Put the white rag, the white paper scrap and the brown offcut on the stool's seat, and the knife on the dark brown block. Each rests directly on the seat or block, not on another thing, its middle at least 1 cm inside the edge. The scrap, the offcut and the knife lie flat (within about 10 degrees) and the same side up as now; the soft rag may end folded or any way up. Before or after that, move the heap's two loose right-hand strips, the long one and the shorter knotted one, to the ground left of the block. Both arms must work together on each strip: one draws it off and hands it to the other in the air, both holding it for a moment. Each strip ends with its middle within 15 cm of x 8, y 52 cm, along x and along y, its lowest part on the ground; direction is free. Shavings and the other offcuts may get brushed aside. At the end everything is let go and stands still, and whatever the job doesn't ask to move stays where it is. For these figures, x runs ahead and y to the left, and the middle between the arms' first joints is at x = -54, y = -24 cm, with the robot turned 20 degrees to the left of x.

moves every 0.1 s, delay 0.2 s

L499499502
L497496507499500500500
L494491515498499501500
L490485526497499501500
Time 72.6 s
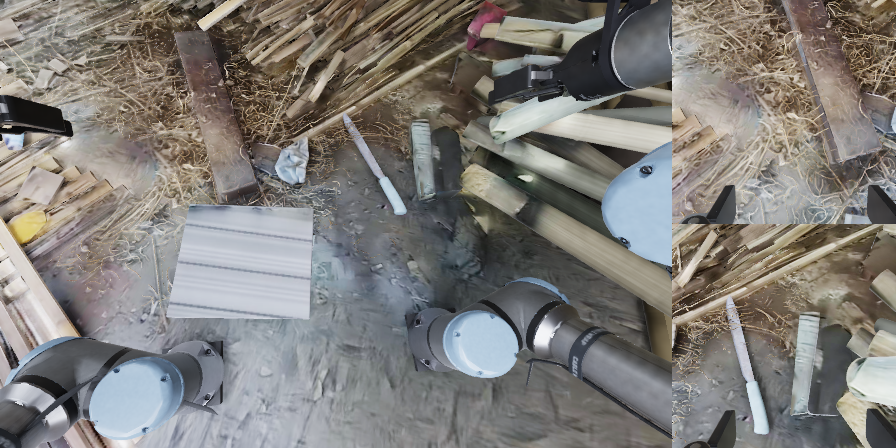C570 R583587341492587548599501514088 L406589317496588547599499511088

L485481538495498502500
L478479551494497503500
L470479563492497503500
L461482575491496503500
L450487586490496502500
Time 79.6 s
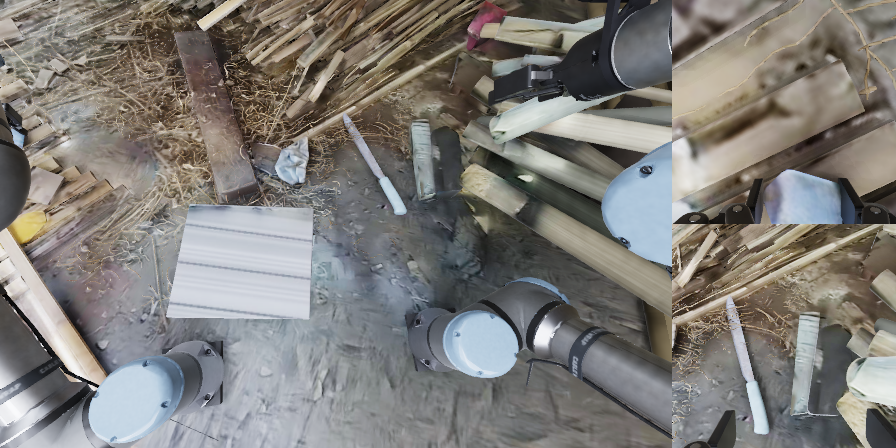C570 R583587341492587548599501514088 L276688387501600500596499527054

L518489511500502500490
L539475523500505500490
L566460537500509500490
L596443550500513500490
L583451541500512500490
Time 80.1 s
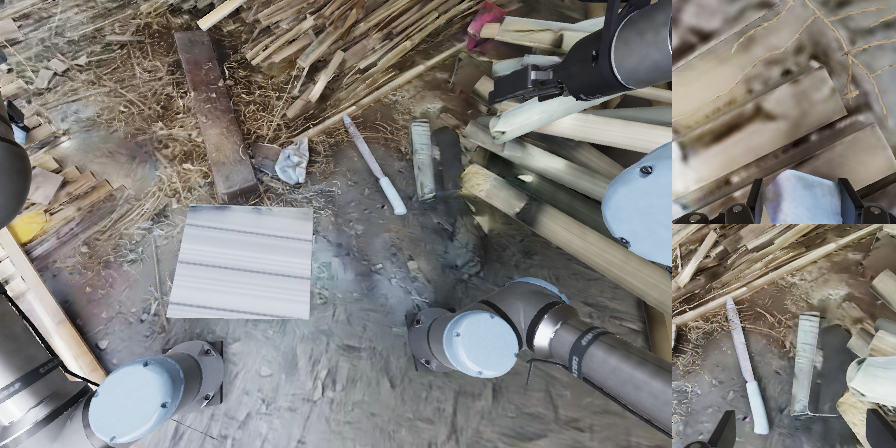C570 R583587341492587548599501514088 L282684390500600500597500524054

L608439546500515500490
L583454533500511500490
L613440536499515500490
L589453526499511500490
L625436527499516500490
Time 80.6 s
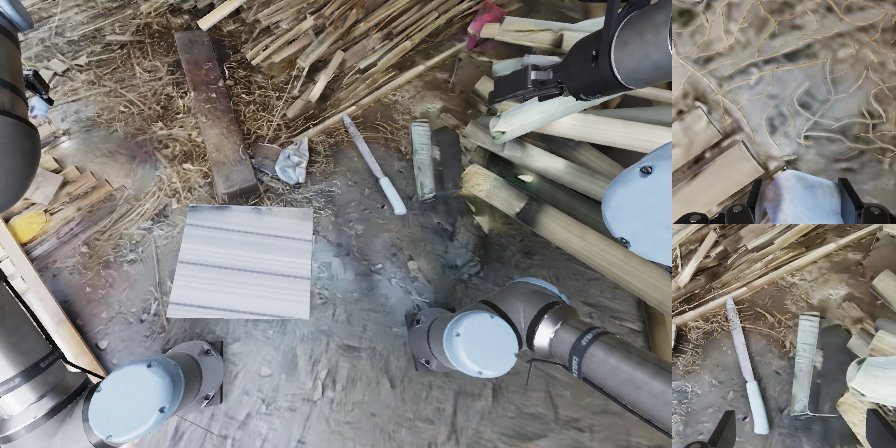C570 R583587341492587548599501514088 L310668403500600500599500511054

L598450519500513500490
L636433516500518500490
L607448510500514500490
L646432501500519500490
L614448497500515500490
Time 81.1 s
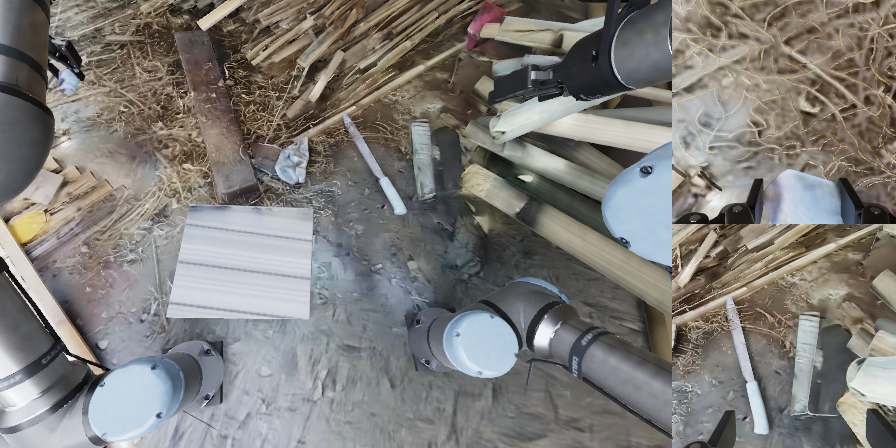C570 R583587341492587548599501514088 L344650410500600500600500495054

L651433483500520500490
L617449483500516500490
L651436464500521500490
L616451468500517500490
L646440445499522500490
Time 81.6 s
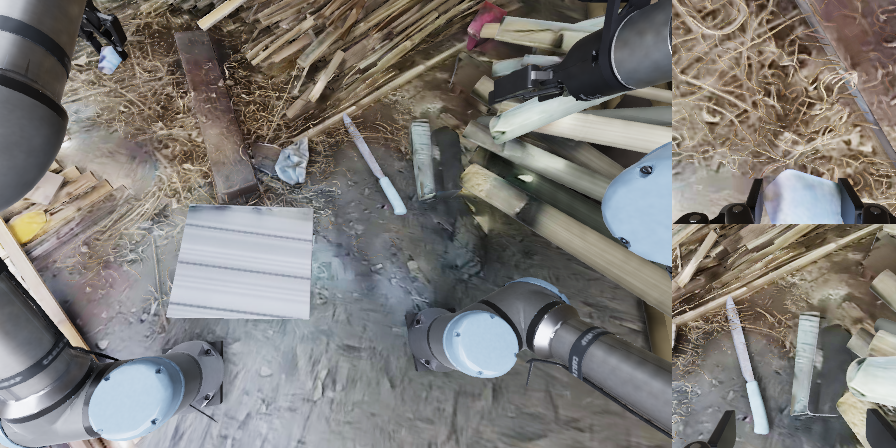C570 R583587341492587548599501514088 L384632408500600500597500477054

L611455453499517500490
L636446426499523500490
L603460439500518500490
L623453410500524500490
L592466428500518500490
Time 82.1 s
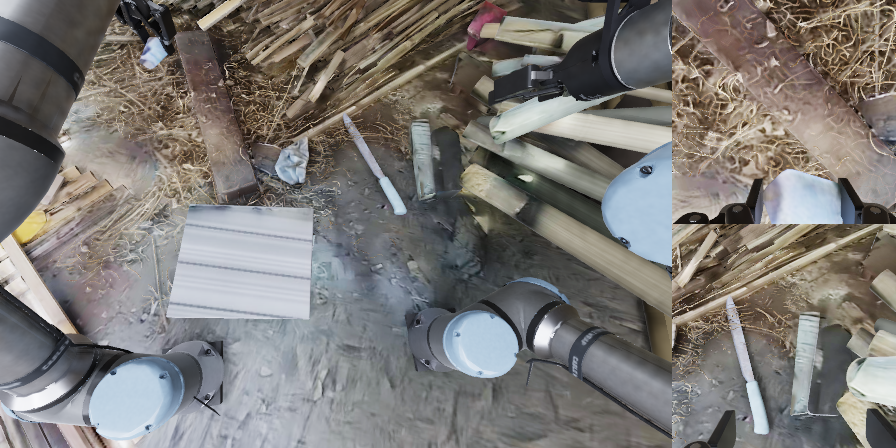C570 R583587341492587548599501514088 L423615392500600500590500456054

L606462398500524500490
L578473419500518500490
L587471390500524500490
L563480413500518500490
L567480386500523501490
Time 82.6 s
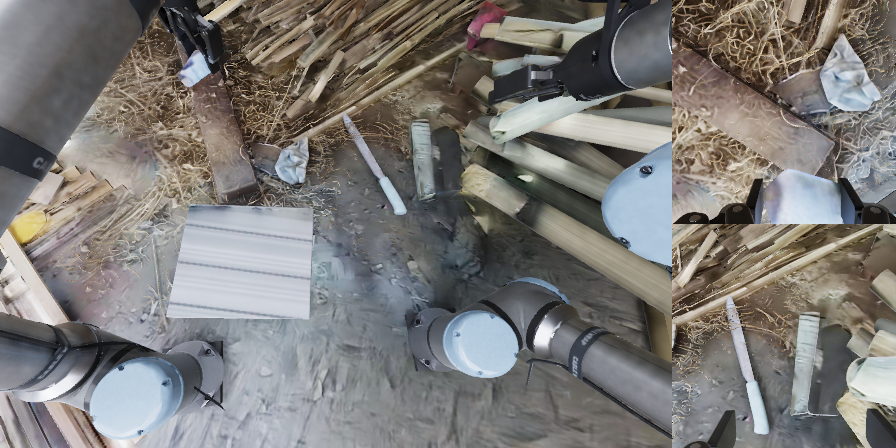C570 R583587341492587548599501514088 L455603364500600500577500436054

L548487411499518501490
L548490387499523501490
L541496369499527500490
L530499391500523500490
L521506380500526500490
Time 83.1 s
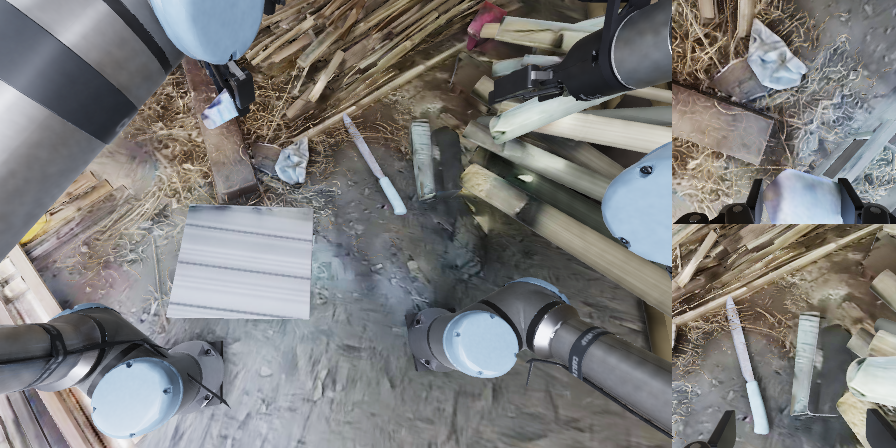C570 R583587341492587548599501514088 L470598335500600500562500422054

L509515378500528500490
L498524374500530500490
L494523402500524500490
L486529409500524501490
L480535418500524501490
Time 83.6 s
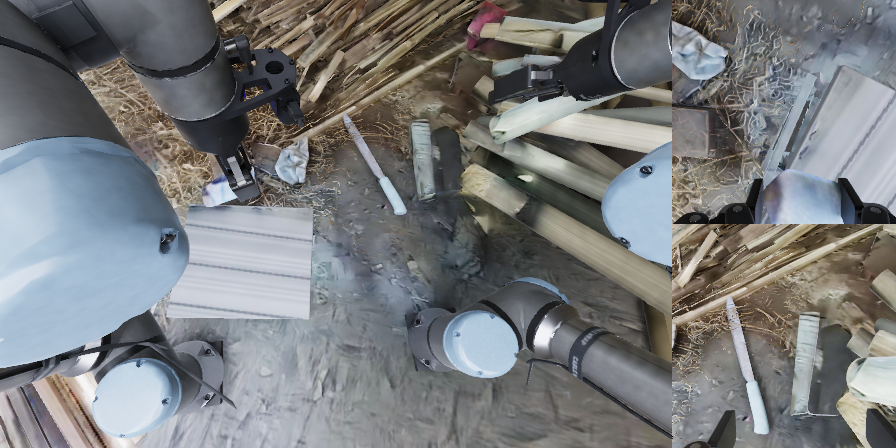C570 R583587341492587548599501514088 L475601298500600500537500407054

L475540423500525501490
L473543430500524501490
L473544441500522500490
L475541453500519500490
L479535465500515500490
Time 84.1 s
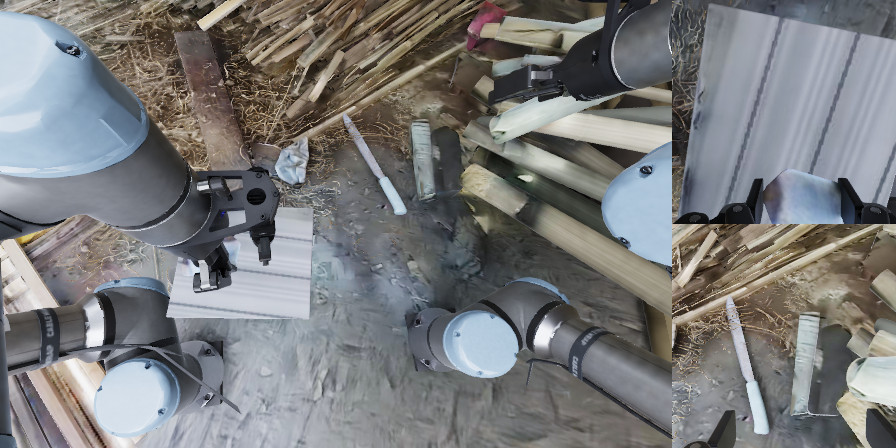C570 R583587341492587548599501514088 L468611275500600500513500401054

L485526476500511500490
L490517486500507501490
L494511492500504501490
L497506496
L498504498
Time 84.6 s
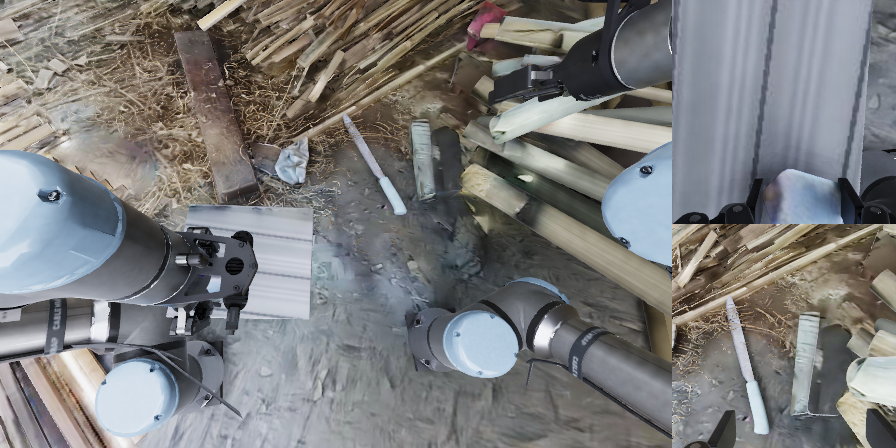C570 R583587341492587548599501514088 L463620266500600500500500400054

L499502500
hold
L500495500500500500522
L500489500500500500522
L500483500500500500522
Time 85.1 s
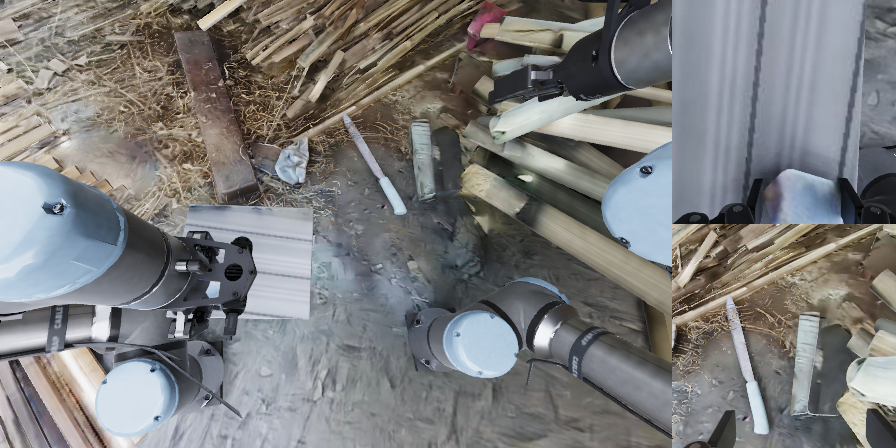C570 R583587341492587548599501514088 L463620266500600500499500400054

L501478500500500500522
L501476500500500500522
L501478500500500500508
L501483500
L501488500
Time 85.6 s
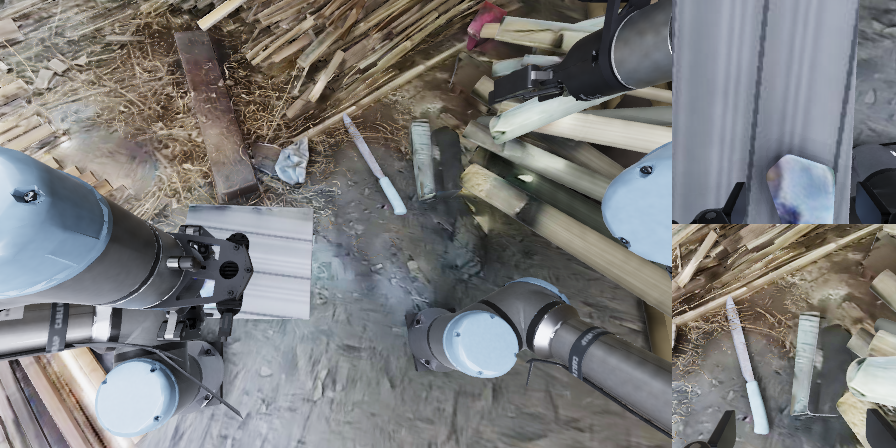C570 R583587341492587548599501514088 L463615266500600500499500400075

L501493501
L501496501
L501497501
L500498500
hold
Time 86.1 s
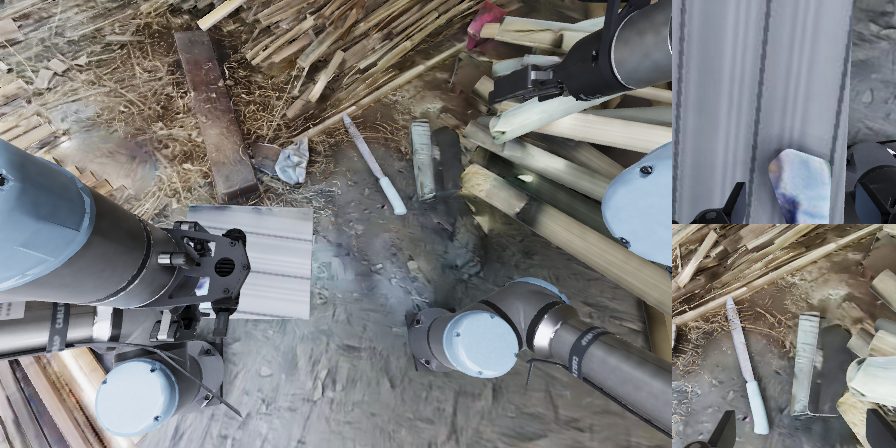C570 R583587341492587548599501514088 L463612266500600500499500400075

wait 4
L501500501
L502499505
L505496511
L508494519
L510492528
L512490538
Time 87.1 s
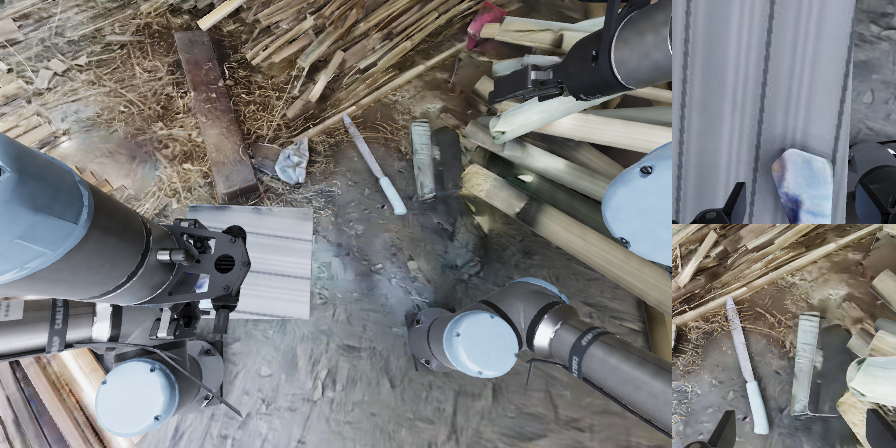C570 R583587341492587548599501514088 L463612267500600500499500400075

L512490550500501500500
L510491562
L505493576500502500500
L497496589
L486500602
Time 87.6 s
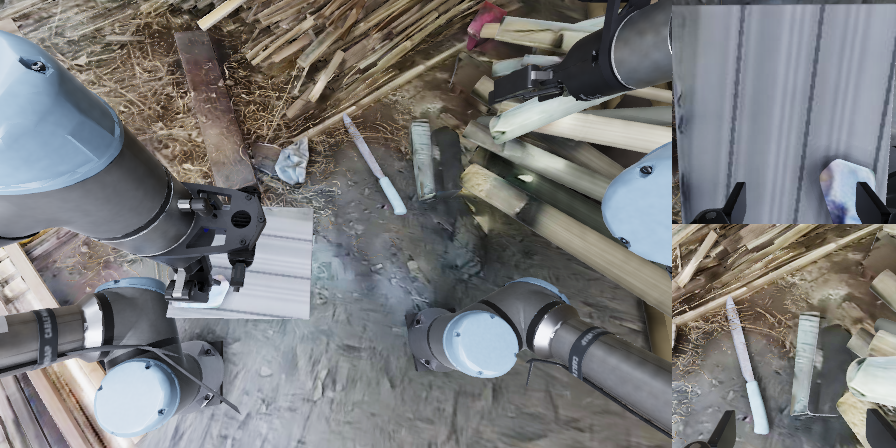C570 R583587341492587548599501514088 L467609281500600500499500400075

L472506614500502500500
L455512624
L459512598
L442518602
L423525605500502500500
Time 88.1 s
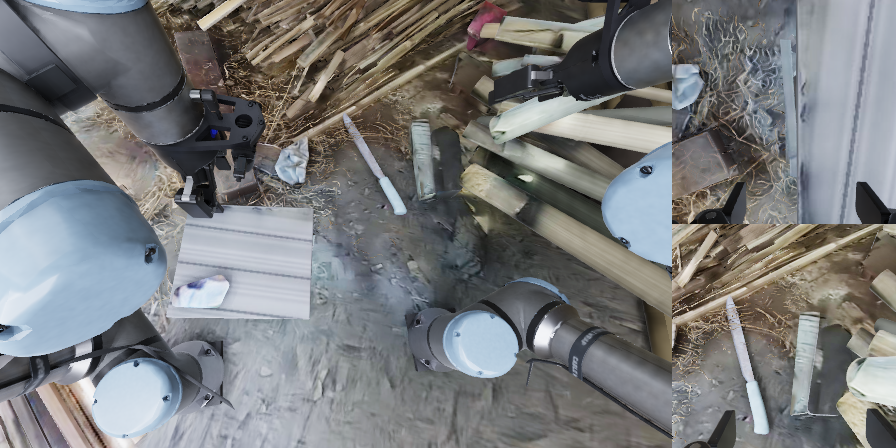C570 R583587341492587548599501514088 L461609312500600500497500400075

L434521583
L412529590
L389537591
L406531572
L382540572500501500500
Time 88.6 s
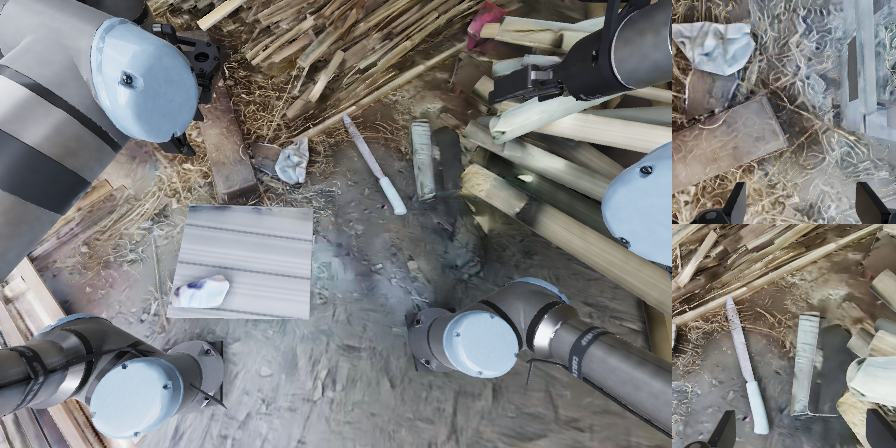C570 R583587341492587548599501514088 L441616340500600500495500400075

L409531550
L383540550
L409532535
L380542534500501499500
L406533524
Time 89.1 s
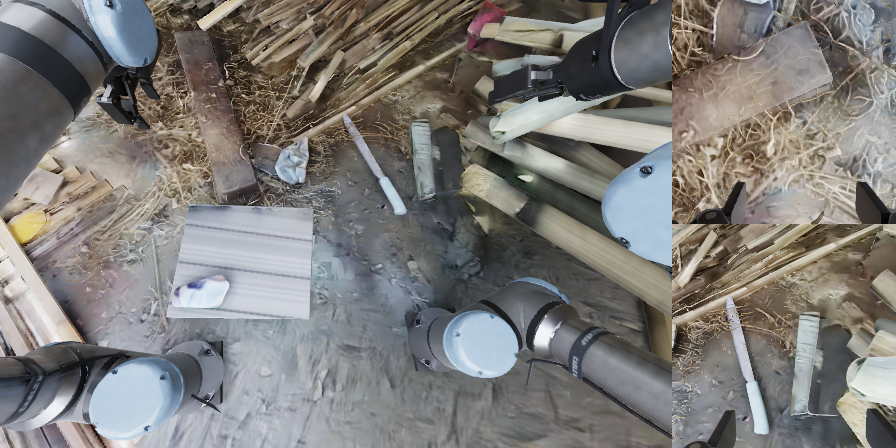C570 R583587341492587548599501514088 L409627359500600500495500400075

L377545520
L404535513
L377547507500502500500
L405536502
L380547494
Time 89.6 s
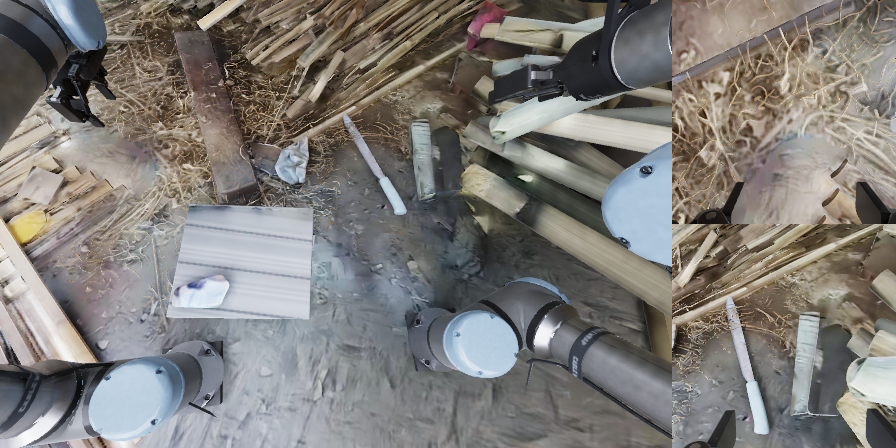C570 R583587341492587548599501514088 L378638366500600500494500400075

L362556482
L385547482
L374553471
L409539476
L400545467
